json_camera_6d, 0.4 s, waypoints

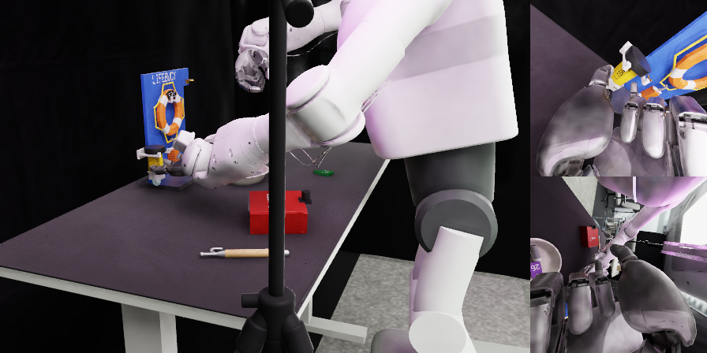R -4 -248 1314, 53 58 -63, 70 -71 -7, 29, tips -51 -76 195, -48 -115 196, -28 -78 95, -8 -81 90, 11 -88 80. L -259 -34 1218, -94 -11 31, 33 -29 90, 48, tips -54 71 192, -52 129 193, -28 84 91, -7 86 85, 10 93 75. Camera 391, 0 -96 -28
{"right": {"position": [-0.004, -0.248, 1.314], "rotation": [0.484, 0.402, 0.777, 0.700, -0.711, -0.068], "gripper": 0.029, "thumb": [-0.051, -0.076, 0.195], "index": [-0.048, -0.115, 0.196], "middle": [-0.028, -0.078, 0.095], "ring": [-0.008, -0.081, 0.090], "little": [0.011, -0.088, 0.080]}, "left": {"position": [-0.259, -0.034, 1.218], "rotation": [0.015, -0.951, -0.309, 0.328, -0.288, 0.900], "gripper": 0.048, "thumb": [-0.054, 0.071, 0.192], "index": [-0.052, 0.129, 0.193], "middle": [-0.028, 0.084, 0.091], "ring": [-0.007, 0.086, 0.085], "little": [0.010, 0.093, 0.075]}}

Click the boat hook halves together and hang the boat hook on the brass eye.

{"right": {"position": [-0.034, -0.222, 1.457], "rotation": [0.593, 0.209, 0.777, 0.750, -0.492, -0.441], "gripper": 0.029, "thumb": [-0.051, -0.076, 0.195], "index": [-0.048, -0.115, 0.196], "middle": [-0.028, -0.078, 0.095], "ring": [-0.008, -0.081, 0.090], "little": [0.011, -0.088, 0.080]}, "left": {"position": [-0.212, -0.030, 1.192], "rotation": [0.278, -0.957, -0.085, 0.428, 0.044, 0.903], "gripper": 0.051, "thumb": [-0.054, 0.071, 0.192], "index": [-0.052, 0.129, 0.193], "middle": [-0.028, 0.084, 0.091], "ring": [-0.007, 0.086, 0.085], "little": [0.010, 0.093, 0.075]}}
